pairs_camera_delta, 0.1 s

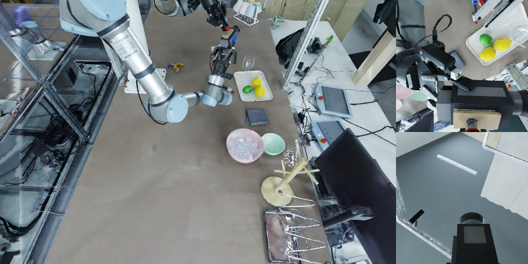R 152 -446 1017, 30 -93 -21, -82 -36 44, 51. L 126 -492 957, 59 60 54, 50 -80 34, 20. Camera 1009, 0 -58 -82

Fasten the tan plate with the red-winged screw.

R: position x=+0 y=+0 z=+0 grip=-40 | L: position x=+1 y=+3 z=+4 rotation rx=+0.2 ry=-0.2 rz=+0.0 grip=-20
